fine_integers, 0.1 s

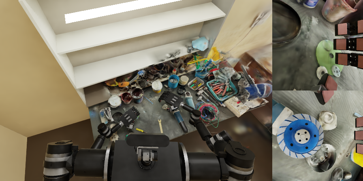R 606 -230 87, -24 81 -54, 95 8 -29, 92, tips -31 89 164, 11 185 206, 6 210 182, 8 230 153. L 492 102 38, -2 -79 -61, -100 6 -4, 44, tips -23 -98 158, -29 -143 159, -37 -163 134, -36 -181 106. Camera -111 25 1467, 55 4 -84, 3 -100 -2
60572,-22959,8715,-16039,-14990,-5372,9179,-3109,8862,16351,1075,18465,20643,581,21003,18240,779,23002,15302,49178,10228,3776,16101,-17335,8350,4420,-2301,-9781,15805,-2892,-14317,15880,-3697,-16316,13410,-3594,-18060,10629

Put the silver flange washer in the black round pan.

60576,-22975,8712,-16050,-14991,-5366,9164,-3101,8866,16346,1054,18450,20631,539,20974,18218,723,22964,15277,49146,10368,3708,16141,-17266,8710,5802,-2324,-9769,15821,-2379,-15473,16792,-3135,-17554,14311,-3101,-19270,11449
